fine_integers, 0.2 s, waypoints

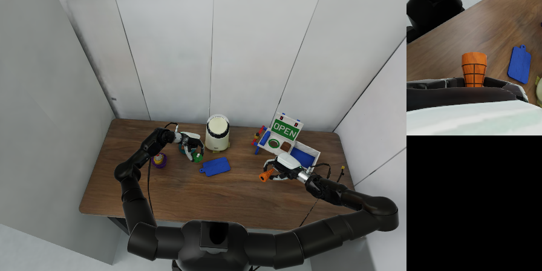R 360 -244 158, -22 60 -76, 72 63 29, 26, tips -42 132 169, -41 182 164, -32 123 100, -54 126 97, -74 129 93. L 449 95 111, -64 -32 -69, 66 -69 -30, 47, tips 12 120 181, 13 189 175, 16 127 110, 35 129 106, 53 131 102. Camera -137 25 1165, 57 4 -82, 6 -100 0
35994,-24370,15813,-9529,-24026,-7012,2583,-4208,13153,16942,-4086,18230,16374,-3221,12268,9957,-5403,12607,9734,-7357,12891,9340,44857,9470,11107,25981,12324,-12244,4667,1184,11976,18117,1346,18854,17528,1640,12704,10957,3472,12920,10588,5276,13062,10218

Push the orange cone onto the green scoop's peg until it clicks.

36674,-22412,17232,-8222,-25061,-6660,0,-4209,13140,16945,-4086,18231,16375,-3215,12270,9935,-5402,12607,9733,-7356,12891,9337,42991,6413,11190,25321,11395,-13793,0,1184,11975,18118,1346,18854,17528,1640,12704,10957,3471,12920,10585,5276,13062,10218
